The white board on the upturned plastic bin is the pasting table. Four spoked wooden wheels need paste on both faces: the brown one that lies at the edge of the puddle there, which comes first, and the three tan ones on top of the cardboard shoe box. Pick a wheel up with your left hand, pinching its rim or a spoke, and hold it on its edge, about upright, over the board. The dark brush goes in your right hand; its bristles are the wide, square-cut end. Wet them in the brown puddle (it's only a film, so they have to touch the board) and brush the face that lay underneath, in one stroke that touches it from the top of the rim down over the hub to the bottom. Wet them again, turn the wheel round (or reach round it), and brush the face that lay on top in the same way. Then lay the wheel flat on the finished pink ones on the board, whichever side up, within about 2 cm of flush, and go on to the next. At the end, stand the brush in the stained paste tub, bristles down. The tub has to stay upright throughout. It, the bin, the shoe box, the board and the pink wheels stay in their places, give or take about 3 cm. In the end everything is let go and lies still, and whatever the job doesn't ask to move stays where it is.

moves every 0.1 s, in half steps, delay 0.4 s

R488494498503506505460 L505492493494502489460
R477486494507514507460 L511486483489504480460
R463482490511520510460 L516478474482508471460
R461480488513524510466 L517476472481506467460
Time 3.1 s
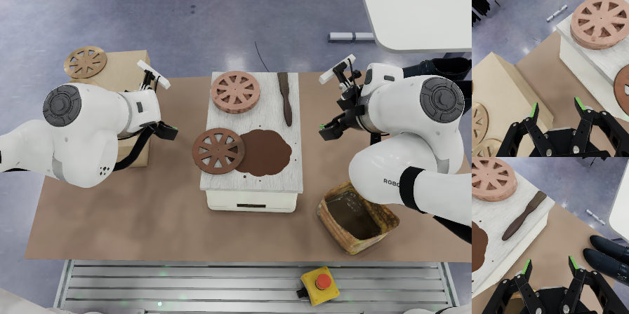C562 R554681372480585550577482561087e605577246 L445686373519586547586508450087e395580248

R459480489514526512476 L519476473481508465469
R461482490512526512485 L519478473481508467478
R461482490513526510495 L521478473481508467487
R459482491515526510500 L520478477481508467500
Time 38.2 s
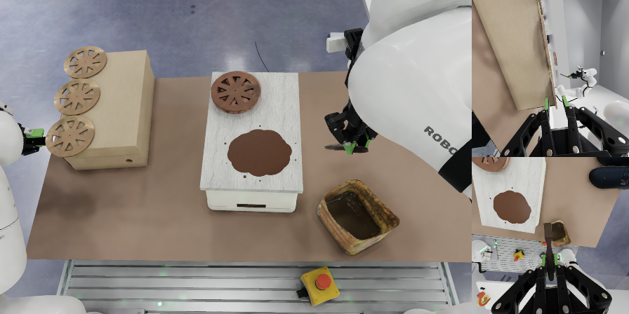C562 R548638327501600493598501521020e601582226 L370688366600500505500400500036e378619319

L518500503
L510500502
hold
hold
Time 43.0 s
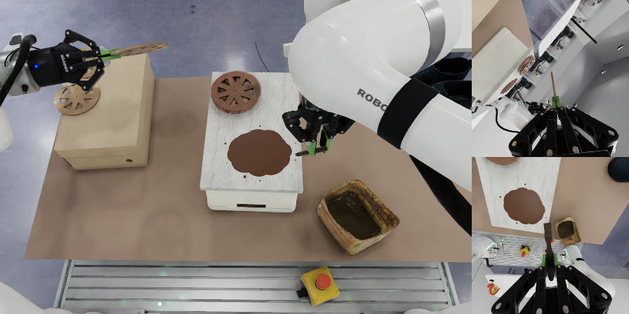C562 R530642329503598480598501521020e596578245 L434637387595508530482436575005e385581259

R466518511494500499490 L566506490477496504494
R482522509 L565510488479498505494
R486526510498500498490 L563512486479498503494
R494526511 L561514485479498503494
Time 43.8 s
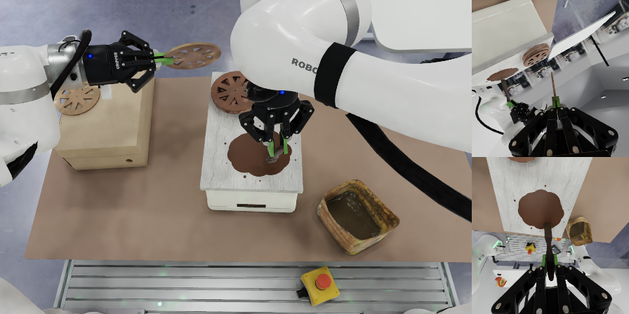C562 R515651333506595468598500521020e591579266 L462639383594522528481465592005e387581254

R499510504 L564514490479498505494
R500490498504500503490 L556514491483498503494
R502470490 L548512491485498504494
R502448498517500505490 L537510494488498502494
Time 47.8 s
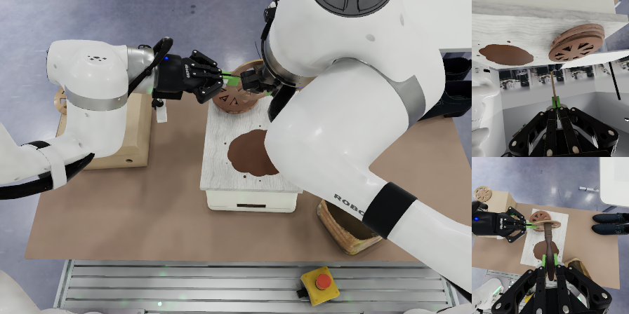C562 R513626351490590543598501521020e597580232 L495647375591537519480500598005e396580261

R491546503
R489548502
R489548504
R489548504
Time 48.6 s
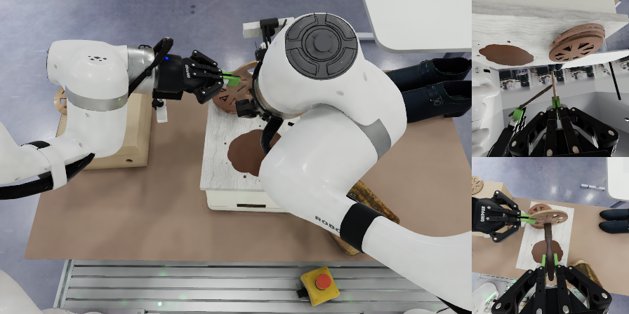C562 R510644351490590543598501521020e595580233 L495647375591538519480500598006e396580261

R492532501
R500504478490500498490
R507480455481500495490
R512464447469500493490
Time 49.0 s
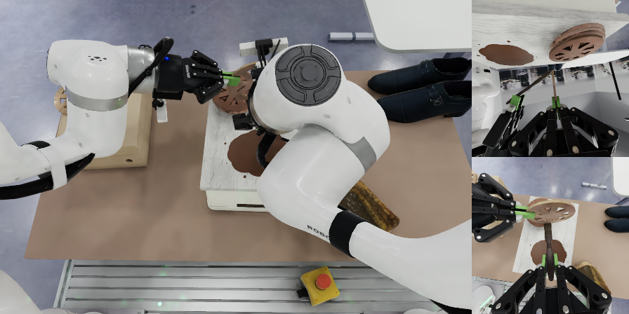C562 R508654350490590543598501521020e594580235 L496647375591537518480500598005e396580261

R513468454467500493490
R511482467464498494490 L498500502541516509494
R506486475464498494490 L500500502582532517494
R508486475462500494490 L500500500592538519494
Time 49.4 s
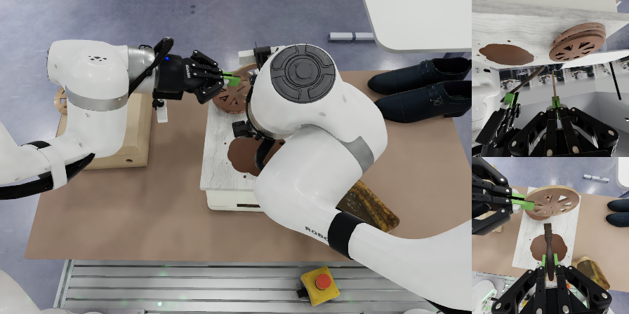C562 R509654345493594535598500520020e595579236 L496647375591537518480500598005e396580261

R508484477465500492490 L502502500592538519494
R510484477465498492490 L500502500590538518494
R508484477464498494490 L500500500592538519494
R507490483466500495490 L500500500592538519494
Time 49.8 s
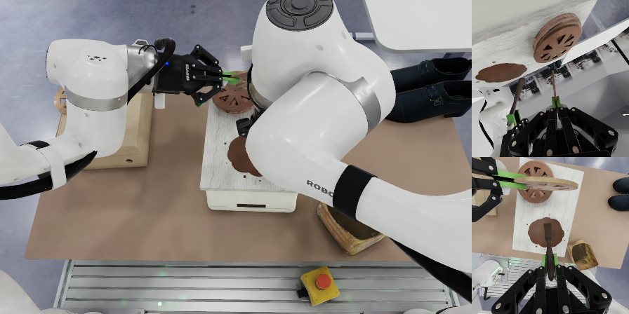C562 R512650338497599510598500520020e595578242 L495647375591538519497460592005e396580260

R508496487470500495490 L500500500592538519494
R503512494480498497490 L500502502592538519494
R499522504490500498490 L500502502592538519494
R497528508 L500502500592538519494
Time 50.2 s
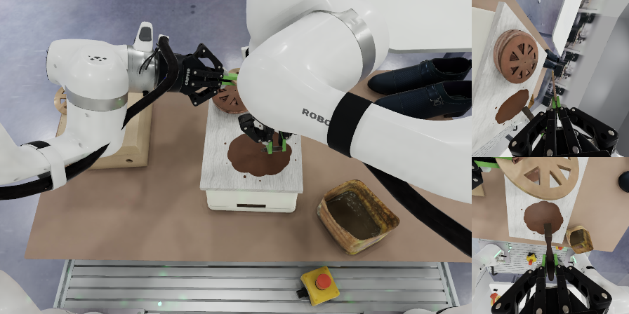C562 R514648333502599485598501520020e593578254 L495647375591538519528413540005e396580260

R496528510 L500502500592538519494
R497516506 L500502500592538519494
R497510504 L500502500592538519494
R497510504 L500502500592540519494
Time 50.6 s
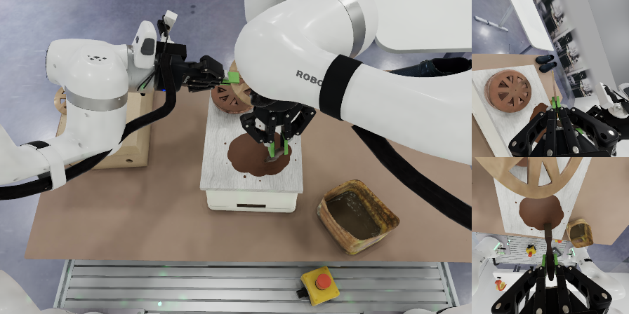C562 R515651332504596473598501520020e592578262 L495647375591538519542416465005e396580260

R497510504 L500502502592538519494
R499490496504498501490 L500502502551522510494
R500472488506498501490 L500502500512504502494
R499448494520500503490
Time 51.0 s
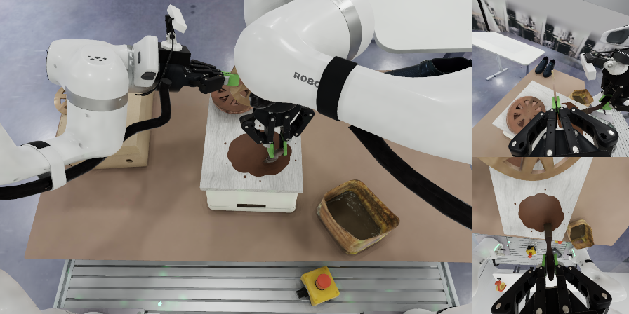C562 R515652333504596473598501520020e591578263 L495647375591538519532468411005e396580260

R497440504528500504490
R493448517533500507490
R492462523531500507490
R491464529533500507490
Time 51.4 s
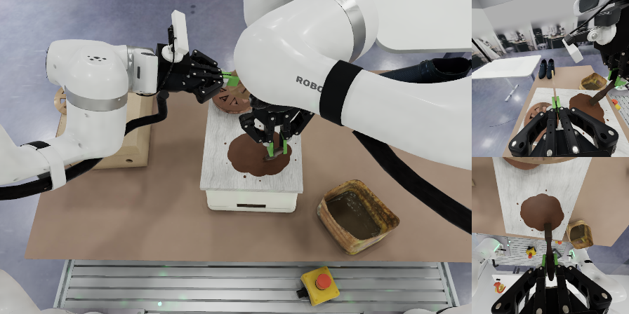C562 R514648332504597477598501520020e592578259 L495647375591538519521500402005e396580260

R492460525534500505490
R490458523534500505490
R492464523532500505490
R496480515517500505490
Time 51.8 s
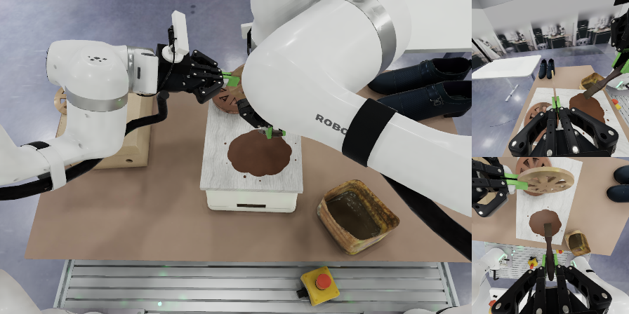C562 R513637336499600502598501520020e594578247 L495647375591538519521500402005e396580260

R496484512514500502490
R494480515515500504490
R496476514520500503490
R499486506514500502490
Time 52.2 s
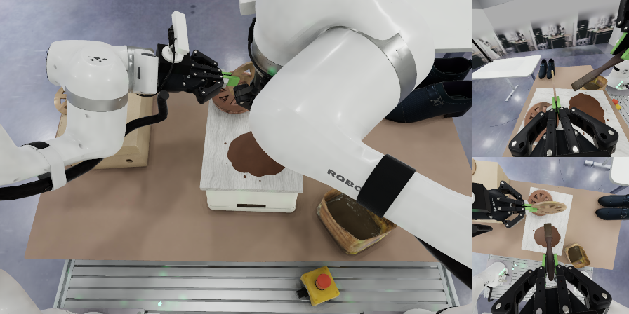C562 R511628341494597525598500520020e596579238 L495647375591538519521500402005e396580260

R497488508510500502490
R496488512508500501490
R498488510510500502490
R497488506510500502490
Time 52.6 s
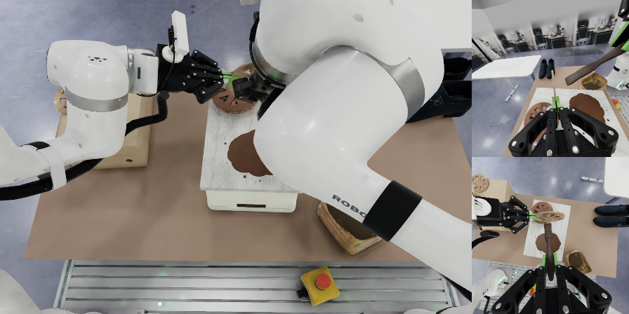C562 R510624344492593536598500521020e597580234 L495647375591538519521500402005e396580260

R499490506510500502490
R499494504
hold
hold
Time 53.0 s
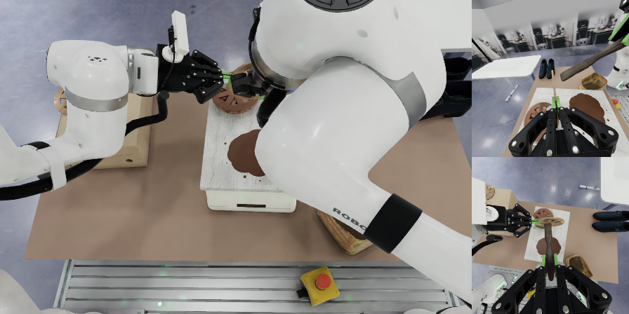C562 R509621346491590542598500521020e597580232 L495647375591538519521500402005e396580260

hold
hold
R504506503
R509512506496500499490
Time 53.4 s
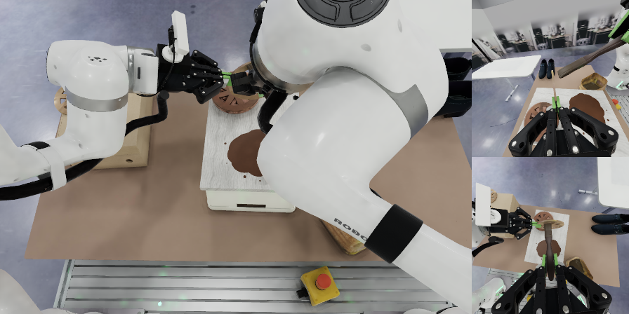C562 R509620346490589545598500521020e597580230 L495647375591538519521500402005e396580260

R505516517
R496514526
R492514523
R498514514
R501520506
R501530506
R503540505
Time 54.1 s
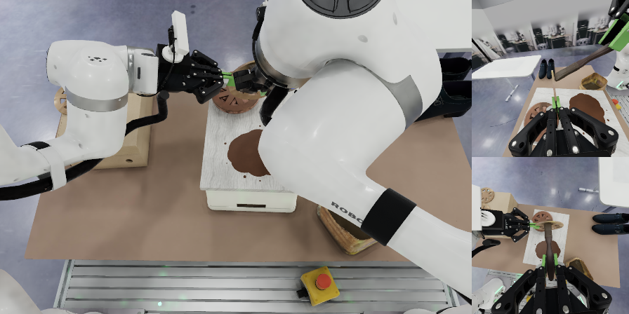C562 R510623350491589544598500521020e597580232 L495647375591538519521500402005e396580260

R503542505
R505546505
R503548505
R503548505
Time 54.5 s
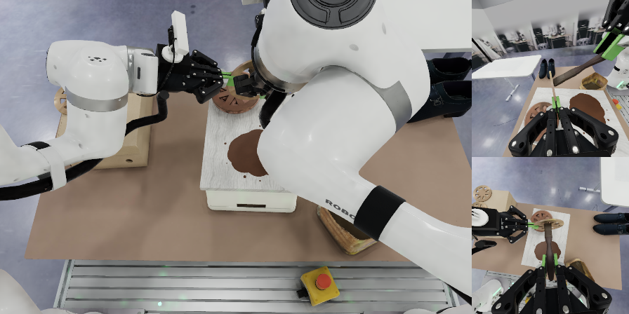C562 R510628351491590543598500521020e596580233 L495647375591538519521500402005e396580260

R502548502
R501550504
R501550504
R499548504
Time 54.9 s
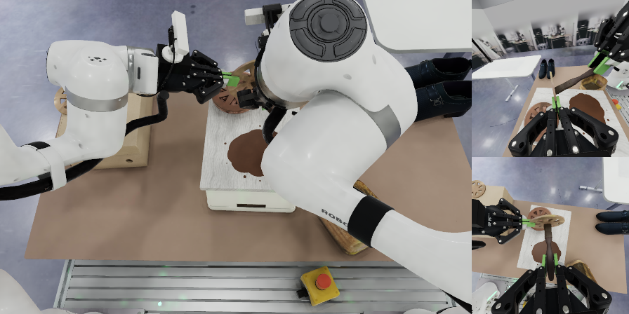C562 R511638351491590543598500521020e596580233 L495647375591538519521500402006e396580260

R499546504
R500540502
R502534500
R508502475490500498490
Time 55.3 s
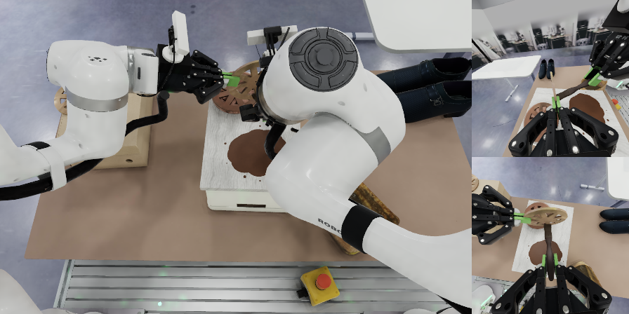C562 R512648352491590544598500521020e596580233 L495647375591538519520500402005e396580260

R512478451478500497490
R526458441474498496490
R538462451476498496490
R550478463478500497490 L500500500459484491494
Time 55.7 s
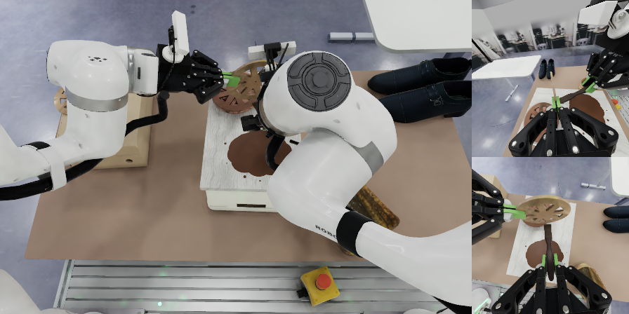C562 R512656351491590543598500521020e596580234 L495647375591538519520500402005e396580260

R554478468480500497490 L500500500418466483494
R555476470484498497490 L502498500406462481494
R556476468484498497490 L502498500408462481494
R556476468482500497490 L502498502406462481494
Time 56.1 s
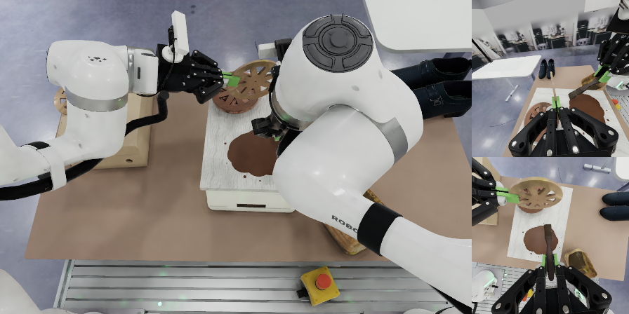C562 R519649341494596527598500520020e600580230 L495647375591538519523493403005e396580260

R555476470482500497490 L502498502406462481494
R549478473484498497490 L487512516438484482494
R543482474486498498490 L471528530472502483494
R531486481490498498490 L459540542481510481494
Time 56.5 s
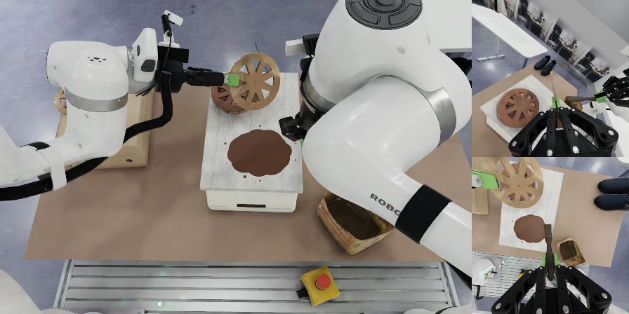C562 R531645335496599515598500520020e603581227 L495647375591538519541431440005e396580261

R527488486492500499490 L465534539483510479494
R518492487494500499490 L468530537483508479494
R516492490494500499490 L463534539483508481494
R513492492 L466532537483510481494
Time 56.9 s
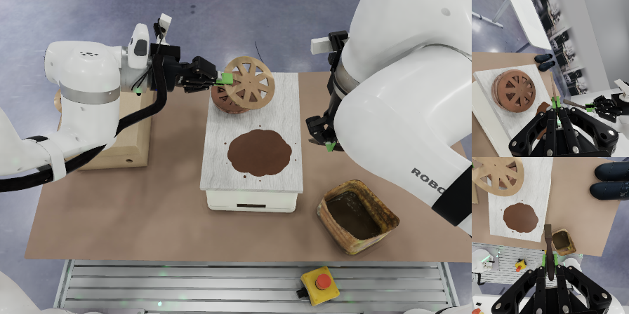C562 R541641330499600505598500521020e605582225 L491651378594533513535409477005e398581266

R513494492496498499490 L468530537483510481494
R509496495 L482518523492504489494
R509496495496500499490 L487514518493504493494
R509496495 L487512516491504491494
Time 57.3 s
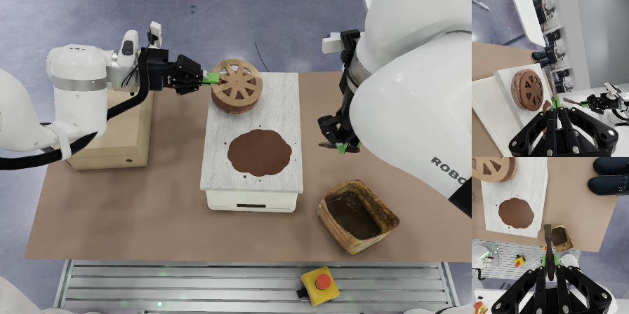C562 R545639328499600501598500520020e606582225 L483658385598520504520403488005e404585279

R509496497 L483516516493504493494
R502498498 L490518513497502495494
L499510508499502496494
L497510508
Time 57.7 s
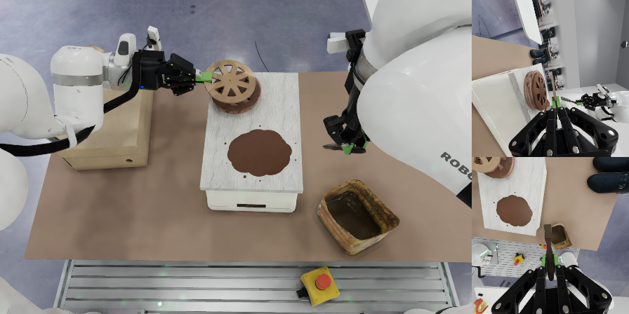C562 R547638327500600498598501520020e607582224 L479663390599512498512401496005e408590290

L495514507
L499510504
L500508502500500498494
L500512502
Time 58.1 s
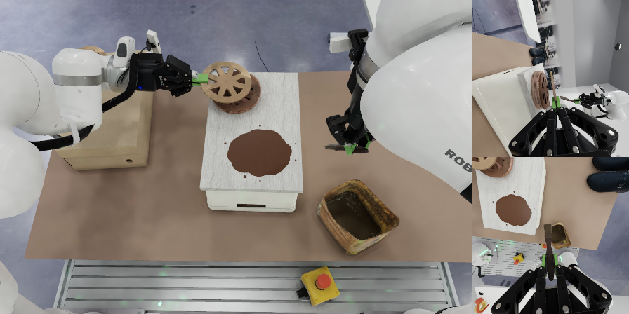C562 R548638326500600498598501520020e607582224 L476666392600508496508400499005e409593295

L499512504
L499514504
L502514502
L502508502
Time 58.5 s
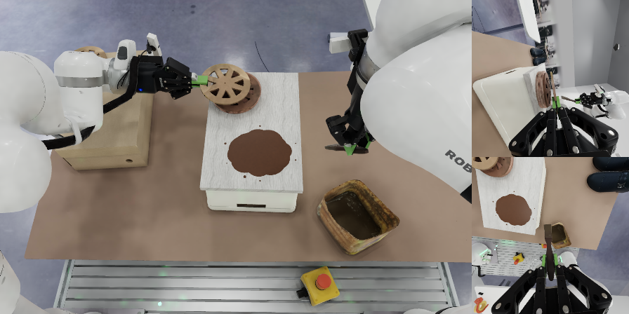C562 R548638326500600498598501520020e607582224 L476669392600507496507400500005e410594297

hold
hold
hold
L500504502500500500522
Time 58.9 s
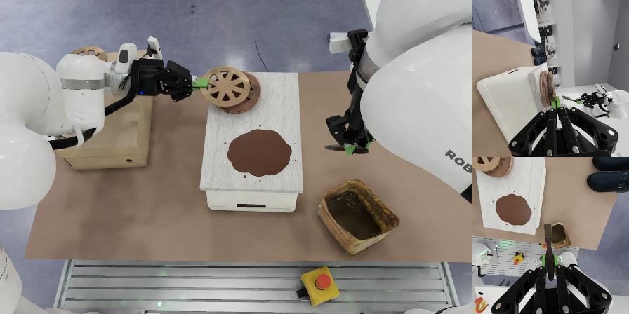C562 R548638326500600498598501520020e607582224 L476671392600507496507400500005e410595299

L500508502500500500522
L500510502500500500522
L502508500500500500514
L484504499510500500505
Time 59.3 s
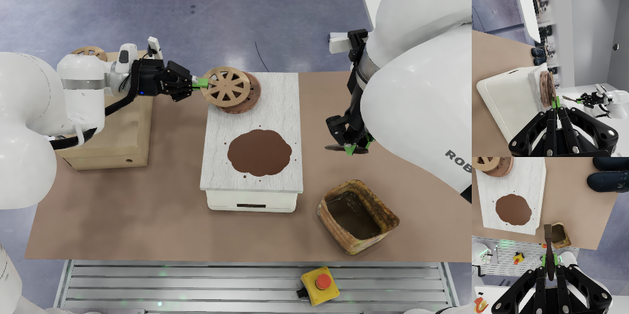C562 R548638326500600498598501520020e607582224 L476671393600507496507400500006e410596299

L467502501520502499500
L456500499529502498500
L462498496533504499500
L481496493533504499500
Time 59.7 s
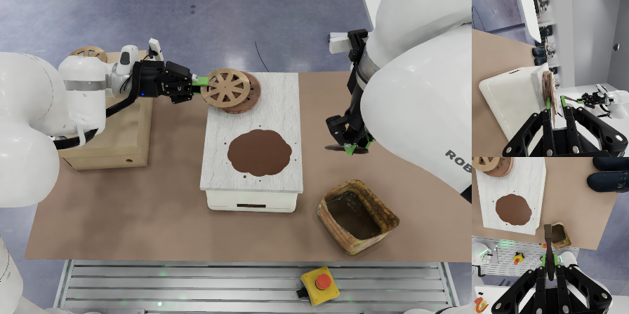C562 R548638326500600498598501520020e607582224 L475673393600507496507400498028e410596300

L496492489535504499500
L502492488535502499500
L500494486533502499500
L500496488531502499500
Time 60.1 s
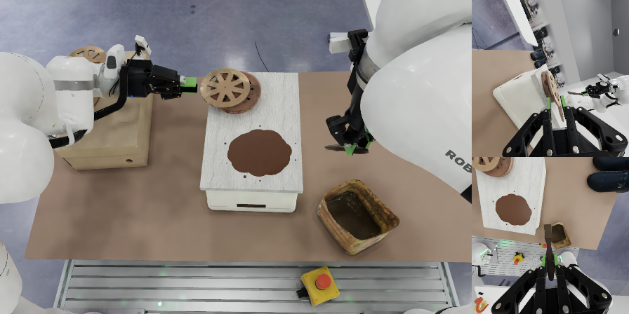C562 R548638326500600498598501520020e607582224 L468673393600507496506403476028e408596300

L502494490531502499500
L513496492518502501500
L525500494
L533502497
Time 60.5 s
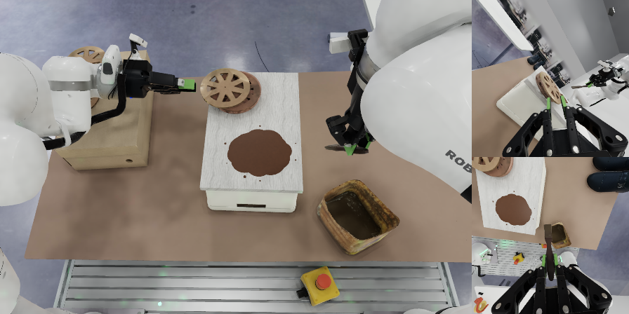C562 R548638326500600498598501520020e607582224 L468671391600507496504412452028e408595299

L531500499
L526498500
L527498498
L516498499
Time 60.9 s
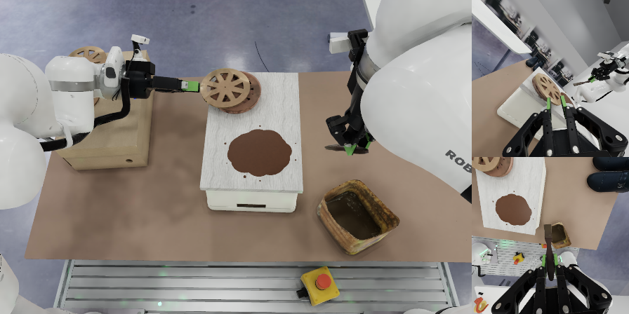C562 R548638326500600498598501520020e607582224 L471671390600507495503418443028e408594298

L506498501
L478494500
L459490502
L438486498
